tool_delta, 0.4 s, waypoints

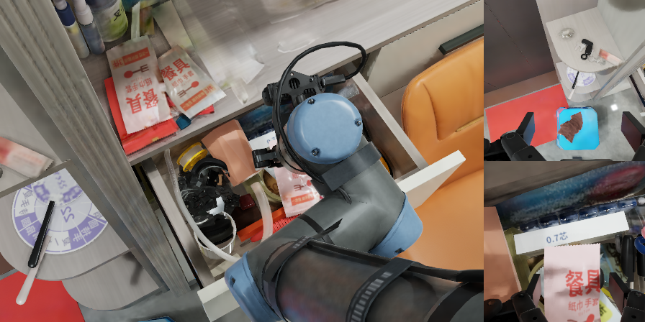R 88 784 351, -1 95 32, 98 -5 20, 71. L -409 247 10, -11 86 49, 98 2 17, 88. Camera 891, 0 92 40, 100 0 0

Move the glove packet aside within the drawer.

R500500515500500500501
